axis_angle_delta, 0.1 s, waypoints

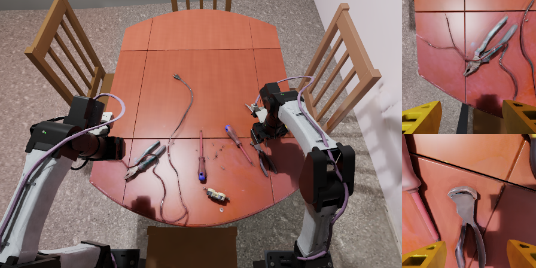R 409 -231 82, 4 3 -100, 32 -95 -1, 50. L 287 268 244, 33 3 -94, 3 -100 -2, 52. Camera -8 -20 876, 48 3 -88, 1 -100 -3

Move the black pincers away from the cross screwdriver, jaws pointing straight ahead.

right position: -0.1 0.2 -0.7; rotation: -0.44 0.88 0.18 2.8; gripper: 5.0
left position: -0.3 0.5 1.5; rotation: -0.29 -0.58 -0.76 2.7; gripper: 5.3
